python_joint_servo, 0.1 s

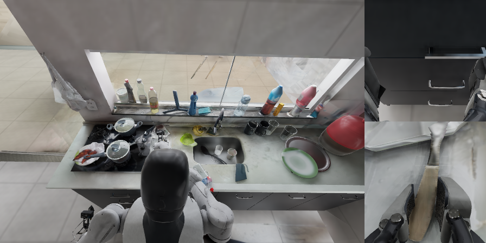R joints -22 -108 39 -35 -56 38 46, 639 85 178, 69 6 -72, 9 -100 0, 23. L joints -37 53 83 -80 54 -13 55, 153 505 66, 98 0 -20, 0 -100 0, 100. Camera -114 -54 1291, 67 -2 -74, 0 -100 3
right.servo_j([-0.387, -1.894, 0.686, -0.607, -0.985, 0.672, 0.802])
right.gripper.move(0.023)
left.servo_j([-0.637, 0.927, 1.452, -1.388, 0.943, -0.228, 0.951])
left.gripper.move(0.100)

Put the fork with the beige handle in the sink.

right.servo_j([-0.387, -1.894, 0.686, -0.606, -0.985, 0.670, 0.799])
right.gripper.move(0.000)
left.servo_j([-0.638, 0.926, 1.452, -1.387, 0.943, -0.229, 0.952])
